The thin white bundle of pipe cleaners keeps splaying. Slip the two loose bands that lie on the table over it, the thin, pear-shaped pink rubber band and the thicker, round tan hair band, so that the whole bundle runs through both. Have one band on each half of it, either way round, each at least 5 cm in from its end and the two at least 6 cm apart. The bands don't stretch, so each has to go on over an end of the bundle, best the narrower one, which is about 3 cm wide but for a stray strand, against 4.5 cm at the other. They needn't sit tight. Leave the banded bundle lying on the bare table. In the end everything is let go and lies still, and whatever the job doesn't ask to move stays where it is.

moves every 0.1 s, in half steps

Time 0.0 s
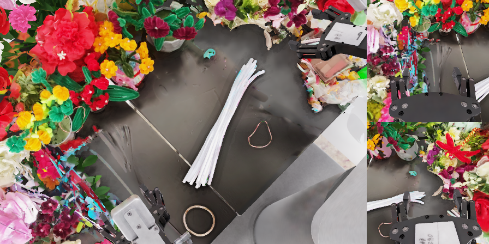C575 R555687342433556548559501581070e658619266 L476686263448556564579502561070e555618162

L508508506497508500500
L518514511497516500500
L535530525493534498500
L550542536490548498500
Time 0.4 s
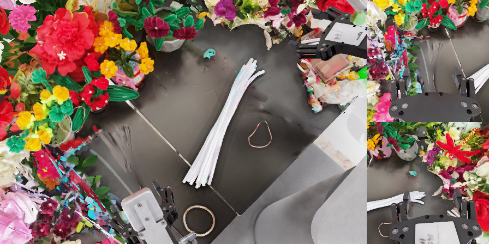C575 R555687342433556548559501581070e658619266 L482690267461559570588503547070e548619160

L555548540489554499500
L557550538489556499500
L555550540489556499500
L554548541489556499500
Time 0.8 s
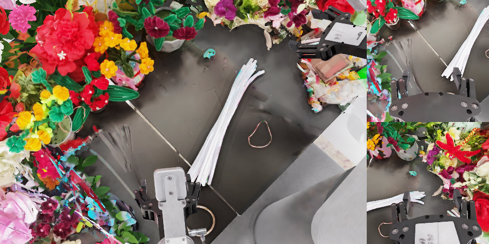C575 R555687342433556548559501581070e658619266 L494700275491565575600503509070e531623160

L555548542489556499500
L552548542489556499500
L548550541492550499500
L544552539492546499500
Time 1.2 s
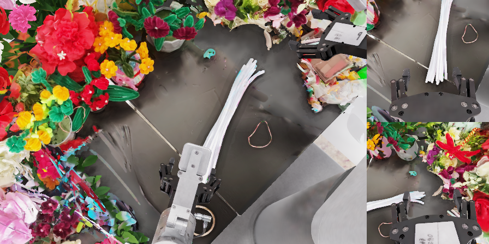C575 R555687342433556548559501581070e658619266 L505710283520571568596501471070e515631168

L540560537493538501500
L533564538496530501500
L526562530497518500500
L518556524499508498500
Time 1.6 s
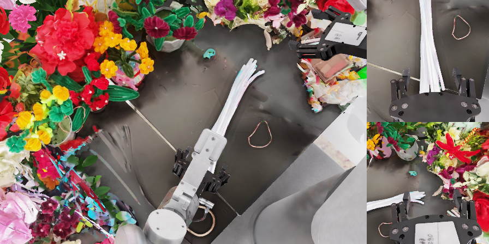C575 R555687342433556548559501581070e658619266 L512723289531573561589500454070e510638179

L510540515
L507526508
L501512504
L501504504
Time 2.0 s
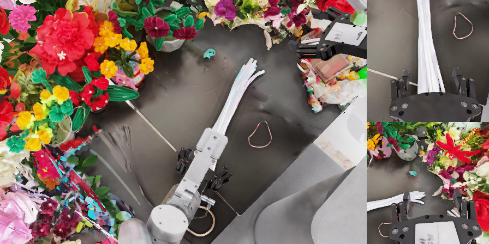C575 R555687342433556548559501581070e658619266 L513727290532573561589499454070e510640182

hold
hold
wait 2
L500512500
L499524498
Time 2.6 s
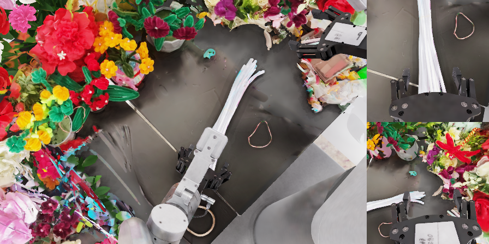C575 R555687342433556548559501581070e658619266 L513729290532573561589500454070e510641183

L499534498
L498536501
L498532501
L498528501
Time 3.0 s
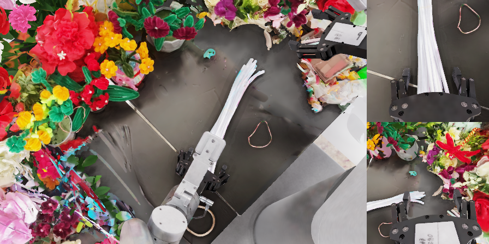C575 R555687342433556548559501581070e658619266 L512735290532573561589500454070e511642186

L498520501
L500514500
L500506500500498500460
L500502500500498500460
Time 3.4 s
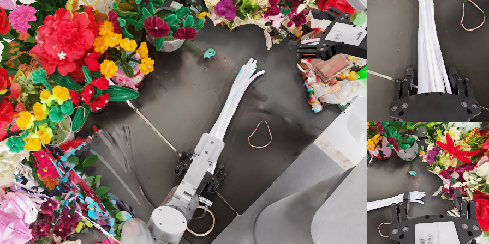C575 R555687342433556548559501581070e658619266 L512737290532573561589500454050e511643188

L501500502500500500460
L502500499500500500461
L502500499500500500463
L500500500500500500464
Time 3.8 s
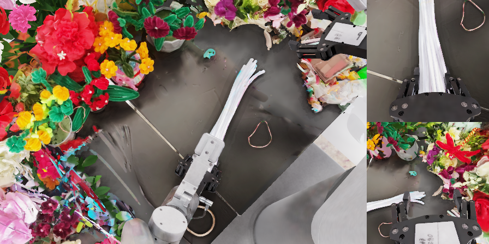C575 R555687342433556548559501581070e658619266 L512738290532573561589500454038e511643187

L500500500500500500464
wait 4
R494506487499496498500 L499488498
R489512472497492497500 L497474497500498500490
R475526440495482491500 L489446491500494500490
R465536414492474488500 L484428485502492499490
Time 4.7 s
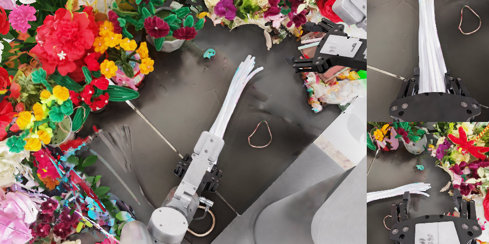C575 R552690334432560541552501586070e659619268 L511730289530573562590499457037e511641183

R454542397491470487500 L476416475503490500490
R453544393491468487500 L471416469501488502490
R452542391490466488500 L463418463501486502490
R453544393491466487500 L459418459503484500490
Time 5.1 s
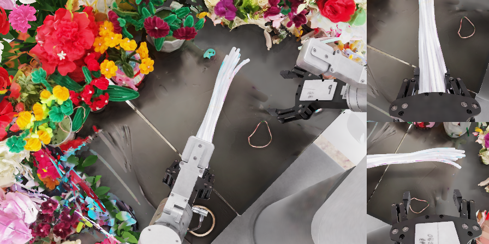C575 R543699312431570521531502595070e657624272 L505714283524572565594500465037e511633171

R451544394492466491500 L451420449502482499490
R450544395493464495500 L447422445502482499490
R452548404494460500500 L445424445501482502490
R450550411497456505500 L446424443501480502490
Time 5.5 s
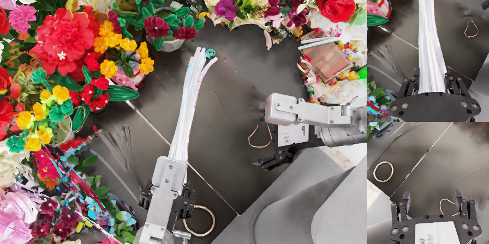C575 R533708292430572499505506600070e652632279 L495698273516570569598499479037e512621160

R449554420499454514500 L453432448500482500490
R452556423497452518500 L458440451498484501490
R454560428500448521500 L471458467500490500490
R451560434501448526500 L482474479500494500490
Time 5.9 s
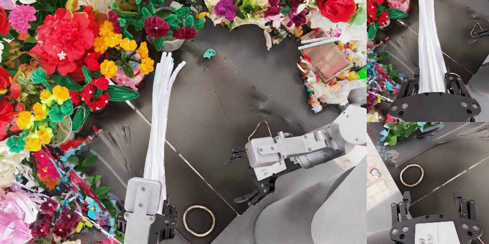C575 R523719275425560473470506595070e644640289 L487688265509571570599499488037e516612153

R451562437501454523500 L492488491
R500500500500500500500 L500500500
R500500500500500500500 L500500500
R504502505
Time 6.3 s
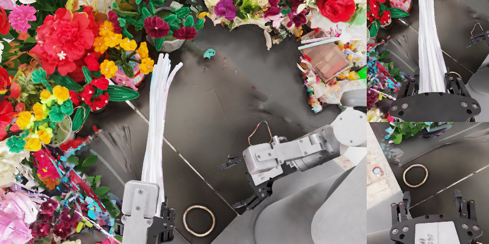C575 R523720274426561472469506595070e642641291 L487687265508571570599500489037e516611152

R501496502 L497498500
hold
hold
R493502498
R488506495
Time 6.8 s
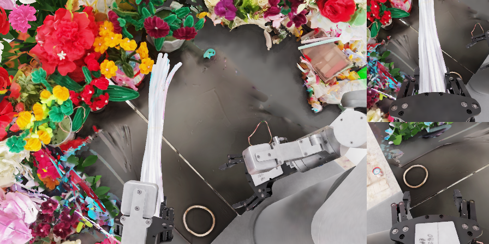C575 R523720274426561472469506595070e642642290 L486687265508571570599499489037e516611152

R475516487501498502500
R467524480500494503500
R462526474500490506500
R464528473500488506500
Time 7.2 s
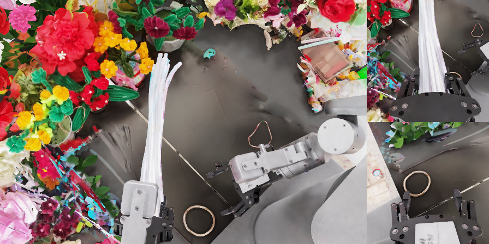C575 R517724270425559469465505594070e635645290 L486687265508570570599499489037e516611152

R471528469501486507500
R478524471499484508500
R485520476500486506500
R488516484500488506500
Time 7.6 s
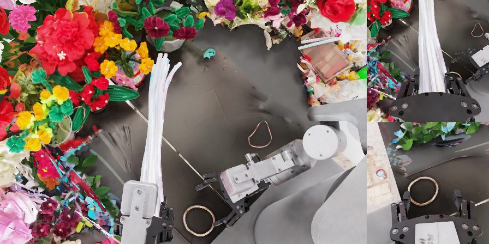C575 R513728265426555462456503590070e628648292 L486687265508571570599499489037e516611152

R492512481500488506500
R495514485501488504500
R495510485501490504500
R495510488501492504500
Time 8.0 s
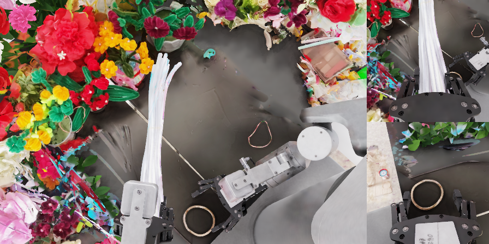C575 R512730263426552457450501587070e625649293 L486687265508571570599499489037e516611152

R497506490500494503500
R497506490500494503500
R495506488500492503500
R498506491500494503500
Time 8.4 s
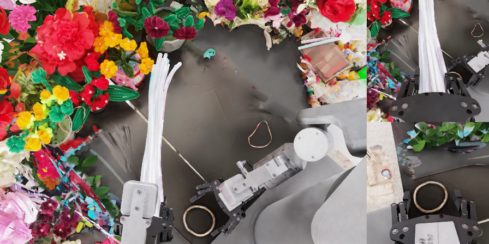C575 R511731261427550454446500584070e622650294 L486687265508571570599499489037e516611152

R497502497
hold
hold
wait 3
R499506498
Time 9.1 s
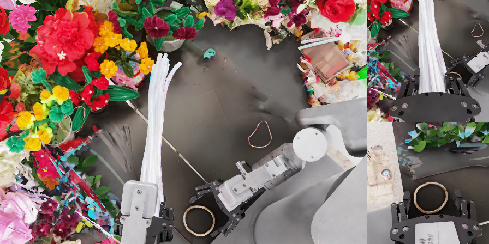C575 R511732260427550453446500584070e622650294 L486687265508571570599499489037e516611152

R497510497
R499510498
R497510500
R497512500
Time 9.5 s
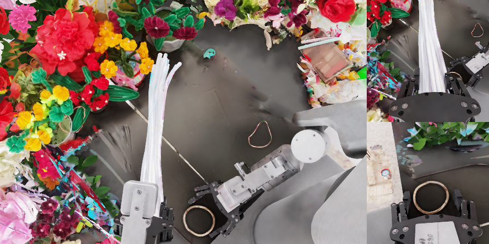C575 R511734260427550453446500584070e620650294 L486687265508571570599499489037e516611152

R497508500
R499510498
R499512498
R500510500
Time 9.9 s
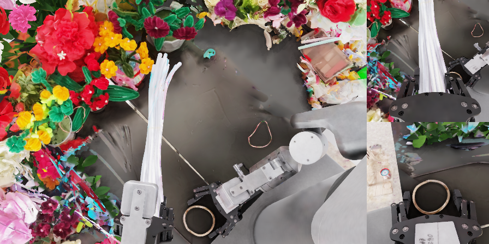C575 R510736260427550453446500584070e618651294 L486687265508571570599499489037e516611152

R500508500e493502514
R500506500e495502515
R503508500
R503506503
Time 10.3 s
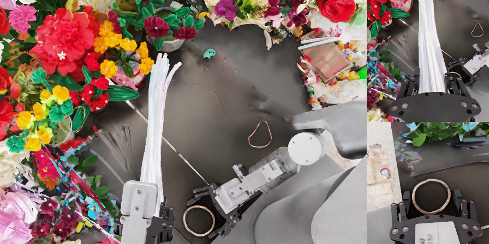C575 R510737260427550453446500584070e617651295 L486687265508571570599499489037e516611152

R501506502
R500504500
R500506500
R501508502
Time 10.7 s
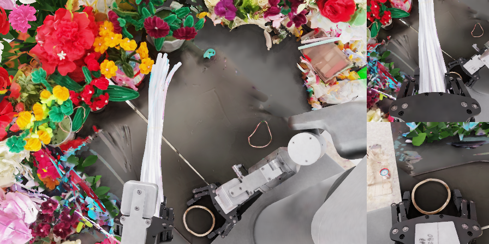C575 R510738260427549453446500584070e616651296 L486687265508571570599499489037e516611152

R500500500
R500500500500500500500
hold
hold
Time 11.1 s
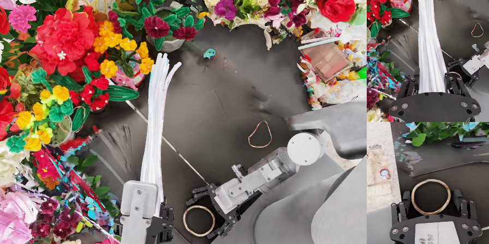C575 R510738260427549453446500584070e616651295 L486687265508571570599499489037e516611152

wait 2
R497500497
R493500492
R493500492500500500478
R497500497500500500478
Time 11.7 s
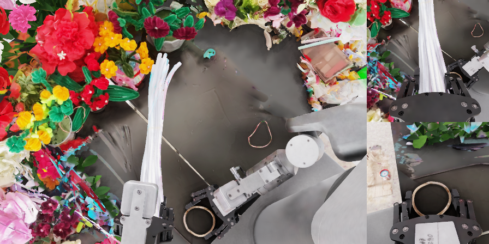C575 R509737259427549453446500584062e615651295 L486687265508571570599499489037e516611152

R500502500500500500485
R500502500500500500488
R500502500500500500488
R501502502500500500489
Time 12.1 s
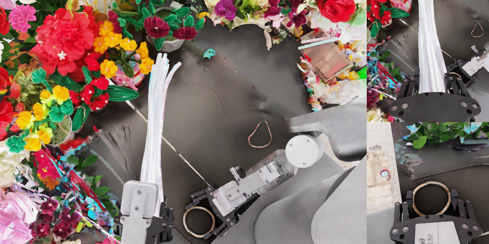C575 R509737259427549453445500584060e615651295 L486687265508571570599499489037e516611152

R498490507498504494490
R493476514494508490490
R488450532485520486490
R485430544477528483490
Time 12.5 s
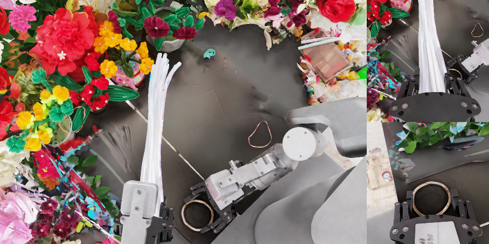C575 R507732263428553456454511588060e619650294 L486687265508571570599499489037e516611152

R490424559471534485490
R493428569470536486490
R502440580467540489490
R505444585464544494490
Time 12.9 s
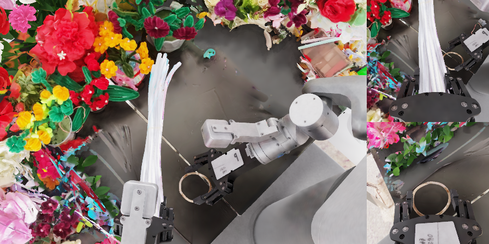C575 R506719277422551464481536591060e627648290 L486687265508571570599499489037e516611152

R512454590464546494490
R513454592462546496490
R510452594462548496490
R511452596464548494490
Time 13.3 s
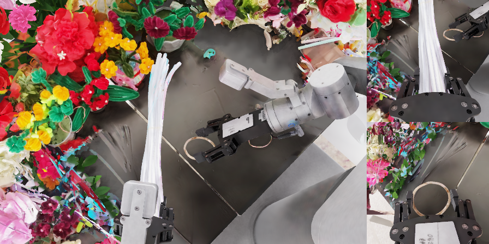C575 R508710295415547477512560579060e632645283 L486687265508571570599499489037e516611152

R510450594463548497490e511488467
R513450595463548497490e504490468
R514454593464546494490
R510450594462546496490
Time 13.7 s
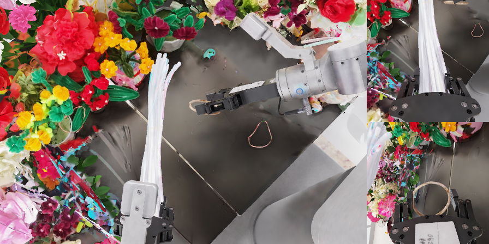C575 R511702313412547493537577551060e630644276 L486687265508571570599499489037e516611152

R500446589461542494490
R492442583462536493490e449510480
R472428574461524491490e419520501
R461426565458512488490
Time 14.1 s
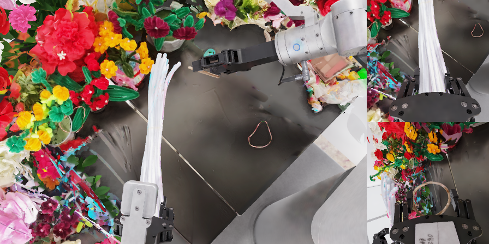C575 R509692326416554495553583517060e618646272 L486687265508571570599499489037e516611152

R445418555461506491490
R443424544464500492490
R454444529472494492490e448520584
R464456523480494496490e477514580
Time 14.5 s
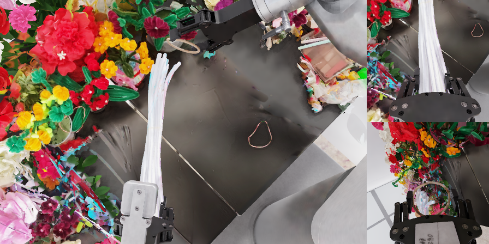C575 R500680332420556481558582497060e603650282 L486687265508571570599499489037e516611152

R483480514495496497490
R497496505
hold
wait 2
R493506498
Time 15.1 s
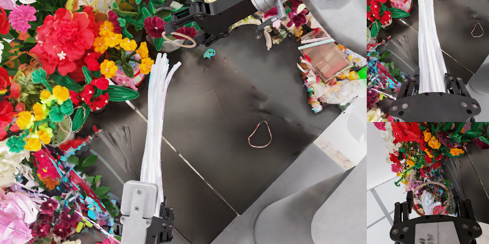C575 R499679334421557480559581497060e602651287 L486687265508571570599499489037e516611152

R485510495
R474516482e518502518
R469518474e527502522
R482518460
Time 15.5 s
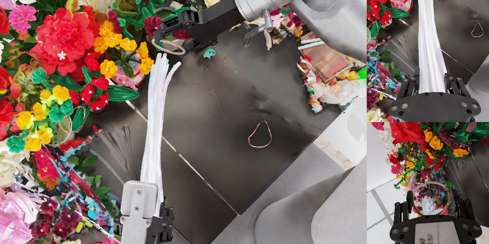C575 R494682330420557480559581497060e605651289 L486687265508571570599499489037e516611152

R488508449
R486500444e530500495
R483500443e535500507
R488506447 L499500511
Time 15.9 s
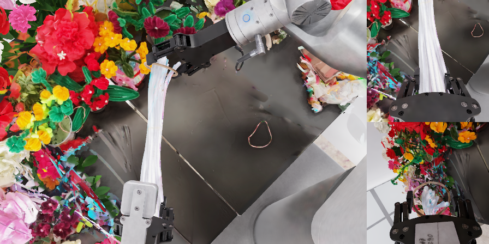C575 R491683320421557480559581497060e609651289 L487687265508571570599499489037e516611153

R491504450 L501498523
R493502458e528498511 L505496549
R495502467e533500527 L506496569
R503506479 L509490590
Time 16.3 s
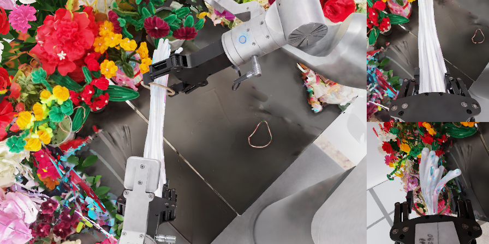C575 R490684313421557480559581497060e613651290 L488687274508571569599499489037e512618158

R500502487 L508490601
R501504492e519498526 L508490604
R502508496e521498534 L508488604
R503508497 L504490578
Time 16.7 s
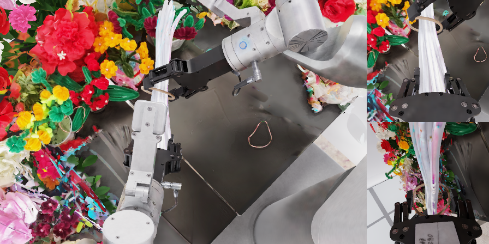C575 R490685312421557480559581497060e616651294 L489686292509571570599499489037e507631170

L504490554
L500496524
Re506498513 L501498510
Re506498513
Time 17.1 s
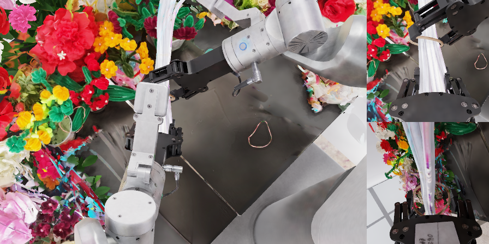C575 R490686311421557480559581497060e617651295 L490686297509571570599499489037e506634175

hold
hold
hold
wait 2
R500502500500500500514
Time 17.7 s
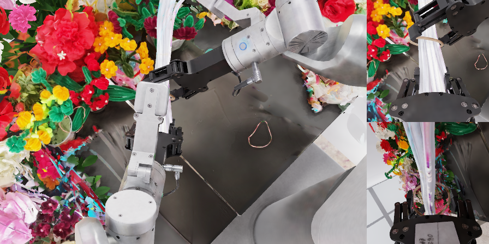C575 R490686311420557480559581497061e617651296 L490686297508571570599499489037e506634175

R500504500500500500510
R500504500500500500508
R500504500e507498518
R511496504497502500500e516496518
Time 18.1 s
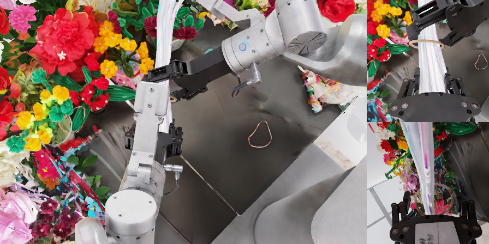C575 R490686311420557480559581496069e618650297 L490686297508571570599499489037e506634175

R522488505495502497500
R545476503485508492500
R561472506477512488500
R568486502472518482485
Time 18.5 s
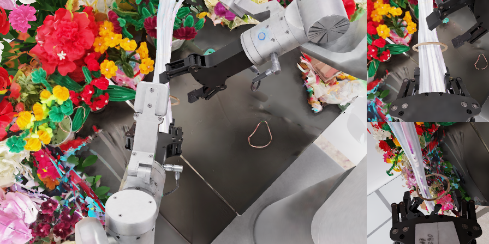C575 R500682312423560477564575482067e623649295 L490686297508571570599499489037e506634175

R568502500470522478485
R567516490465526475490
R565524487461530470500
R564528485460530469500e528490489
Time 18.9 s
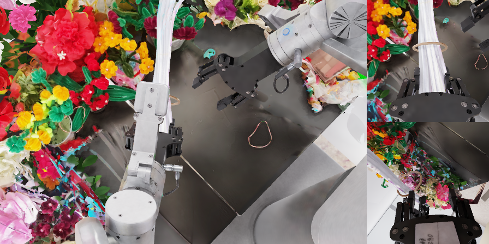C575 R513686309431568474570553452055e627648288 L490686297508571570599499489037e506634175

R561528485461528470500e533488501
R565538487470524468500
R562542486473524468500
R556552486481520466500
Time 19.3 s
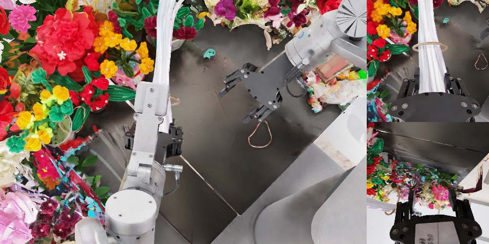C575 R525694307443576470568524431055e631646287 L490686297508571570599499489037e506634175

R554562486490514464500e517496523
R548578482502506462500e515498542
R548590488513500460500
R541598486520494459500
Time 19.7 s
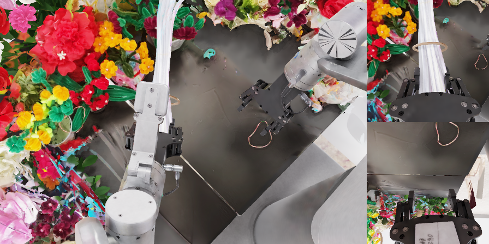C575 R536711305465591476569507428055e632646292 L490686297508571570599499489037e506634175

R539602485523490459500e470512542
R529598485523488462500e461514544
R527594495527486464500
R516574497522488473500
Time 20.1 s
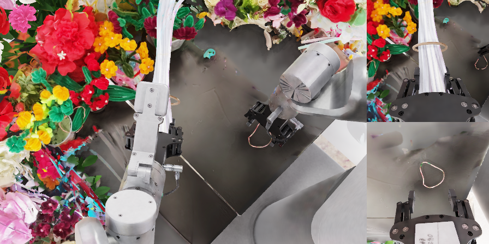C575 R543730304492599492575501434055e624649298 L490686297508571570599499489037e506634175

R508558493518490482500
R503538500512492490500
R499524496506494495500e483502517
R498510501e492500518
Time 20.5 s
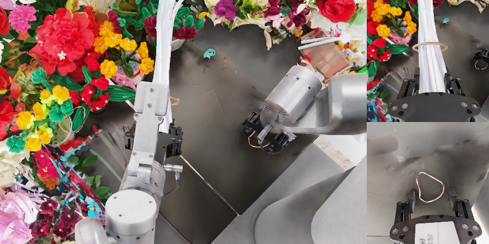C575 R543737303499600499578500437055e619650299 L490686297508571570599499489037e506634175

R501504502
R501500502
hold
R501508502500496500500
R501516502500494500500
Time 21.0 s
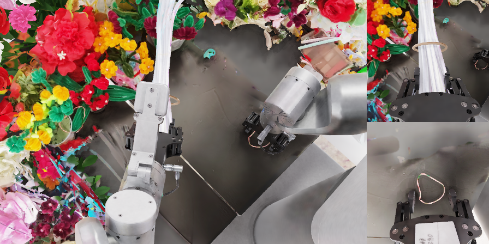C575 R543738303499600500579501439055e619650300 L490686297508571570599499489037e506634175

R504514502
R503510500
R499508498e494500518
R499506498e494500518
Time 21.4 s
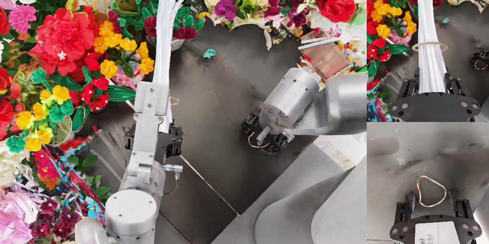C575 R543739303499600499579501439055e619650301 L490686297508571570599499489037e506634175

R504506502
R504506502
R504506502
R504506502
R504506502
R500500500
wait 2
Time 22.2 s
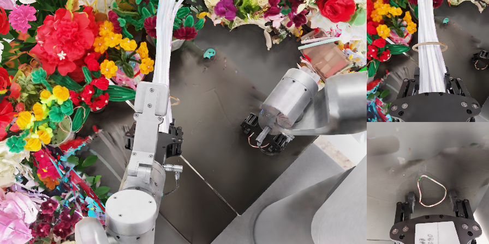C575 R543739303499600500580501439055e618650302 L490686297508571570599499489037e506634175

hold
hold
R500500500500500500482
R500500500500500500482
R498500501501500502487
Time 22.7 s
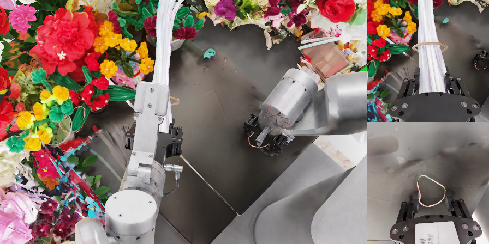C575 R543739303499600499580500439042e618650302 L490686297508571570599499489037e506634175

R498502501500500500495
R498500501500500500495
R501500502500500500495
R501502502498500501505
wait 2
